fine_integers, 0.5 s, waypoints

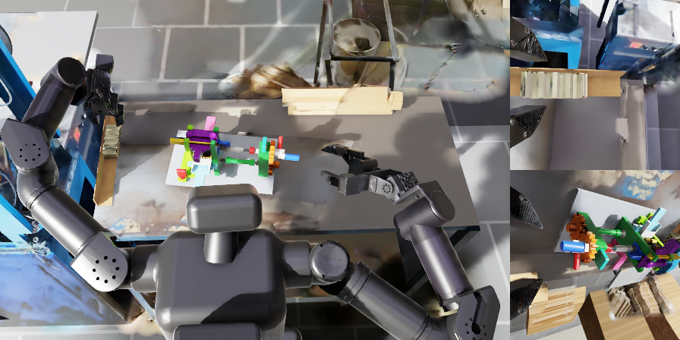R 343 -275 224, 63 58 -52, 68 -8 73, 59. L 558 388 149, 24 21 -95, 4 -98 -21, 53. Camera -323 -65 1276, 52 -1 -85, -2 -100 0
34313,-27519,22408,16637,20260,14623,5881,55770,38821,14870,-29051,-248,-3668,5253

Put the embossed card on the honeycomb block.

34314,-27510,22417,16637,20238,14625,5988,55678,38906,15093,-29027,-244,-3671,5294
